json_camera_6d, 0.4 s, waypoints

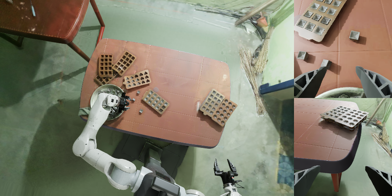R 529 450 1160, 2 -71 71, 100 2 -1, 82. L -137 44 1254, 49 17 86, -21 97 -7, 53. Camera 1318, 0 -15 -99
{"right": {"position": [0.529, 0.450, 1.160], "rotation": [0.006, -0.708, -0.706, 1.000, 0.021, -0.013], "gripper": 0.082}, "left": {"position": [-0.137, 0.044, 1.254], "rotation": [0.847, 0.151, -0.509, -0.214, 0.975, -0.067], "gripper": 0.053}}

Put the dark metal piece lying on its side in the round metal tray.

{"right": {"position": [0.529, 0.450, 1.160], "rotation": [0.006, -0.708, -0.706, 1.000, 0.021, -0.013], "gripper": 0.082}, "left": {"position": [-0.104, 0.003, 1.268], "rotation": [0.776, 0.473, -0.416, -0.564, 0.817, -0.122], "gripper": 0.039}}
